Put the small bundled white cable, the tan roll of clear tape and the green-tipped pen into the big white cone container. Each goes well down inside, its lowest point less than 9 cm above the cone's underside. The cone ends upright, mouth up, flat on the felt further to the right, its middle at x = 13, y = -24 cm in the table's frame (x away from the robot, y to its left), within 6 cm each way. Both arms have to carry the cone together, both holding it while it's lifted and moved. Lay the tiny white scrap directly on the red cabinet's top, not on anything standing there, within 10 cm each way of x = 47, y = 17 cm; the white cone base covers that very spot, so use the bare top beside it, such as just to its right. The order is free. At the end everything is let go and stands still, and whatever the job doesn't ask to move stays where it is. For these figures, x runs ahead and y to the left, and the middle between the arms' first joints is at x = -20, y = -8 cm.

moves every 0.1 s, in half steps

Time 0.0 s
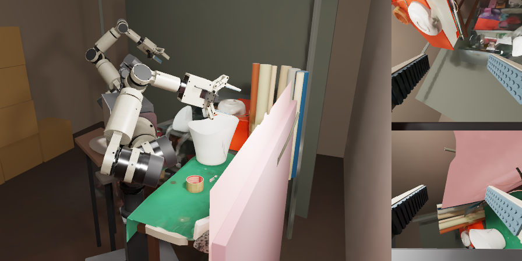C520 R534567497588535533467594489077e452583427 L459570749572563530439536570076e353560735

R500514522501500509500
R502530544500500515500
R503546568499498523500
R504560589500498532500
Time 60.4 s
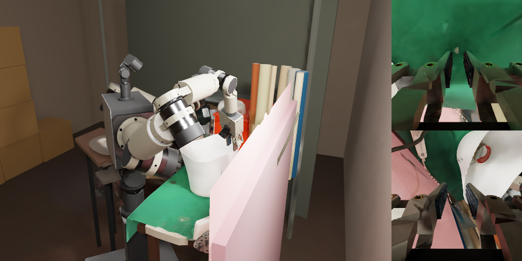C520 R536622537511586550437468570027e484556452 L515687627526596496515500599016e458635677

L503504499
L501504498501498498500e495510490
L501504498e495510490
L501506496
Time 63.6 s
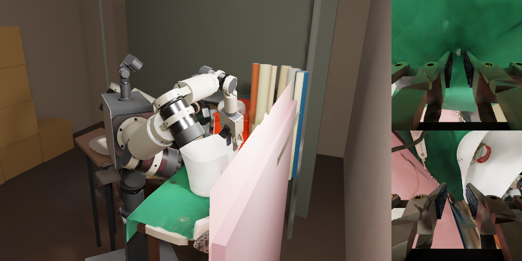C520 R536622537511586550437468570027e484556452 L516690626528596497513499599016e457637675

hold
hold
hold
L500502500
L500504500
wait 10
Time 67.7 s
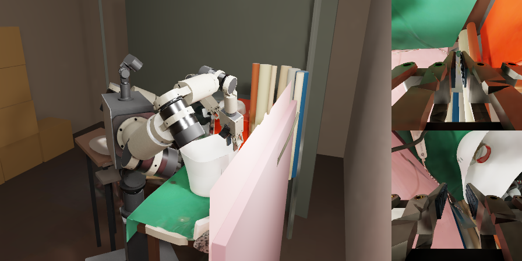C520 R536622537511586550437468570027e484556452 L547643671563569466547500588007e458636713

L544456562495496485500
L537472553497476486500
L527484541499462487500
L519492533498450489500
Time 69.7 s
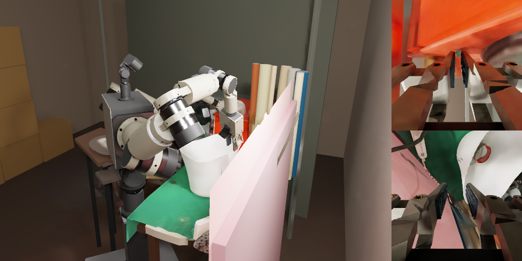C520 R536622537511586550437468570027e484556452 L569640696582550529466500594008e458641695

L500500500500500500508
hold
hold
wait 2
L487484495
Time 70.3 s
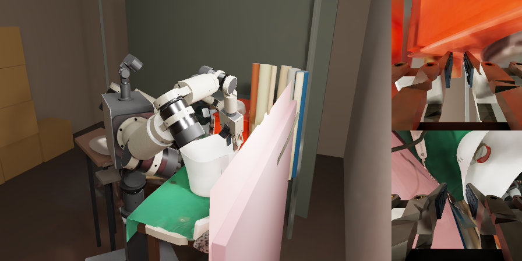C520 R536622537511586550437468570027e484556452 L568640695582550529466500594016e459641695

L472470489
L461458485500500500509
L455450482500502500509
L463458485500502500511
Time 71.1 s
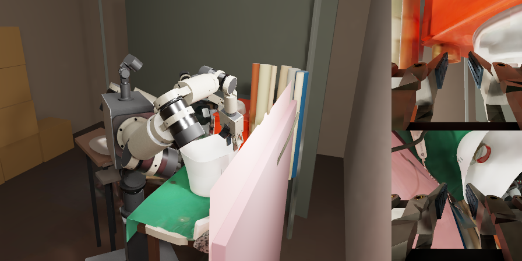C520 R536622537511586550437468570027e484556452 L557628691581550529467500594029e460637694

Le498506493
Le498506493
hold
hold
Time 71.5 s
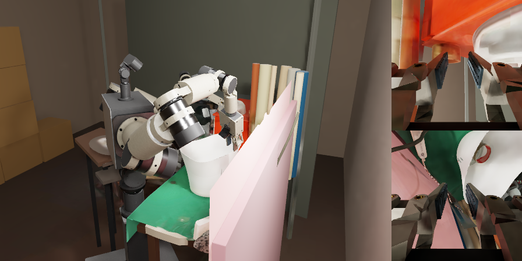C520 R536622537511586550437468570027e484556452 L557628691581550529467500594029e460638693

hold
hold
hold
hold
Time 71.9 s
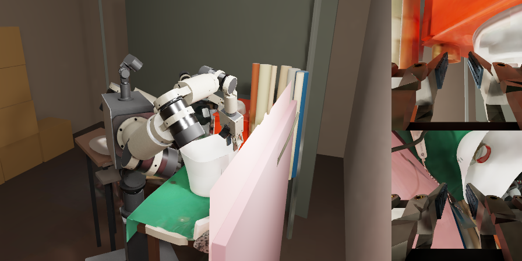C520 R536622537511586550437468570027e484556452 L557628691581550529467500594029e460638693

hold
hold
hold
hold
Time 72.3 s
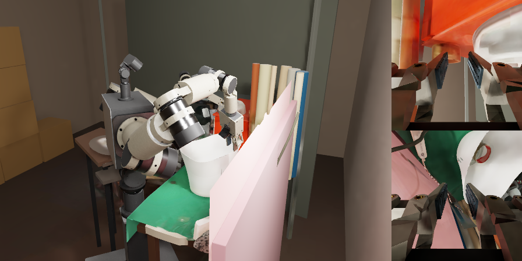C520 R536622537511586550437468570027e484556452 L557628691581550529467500594029e460638693

done
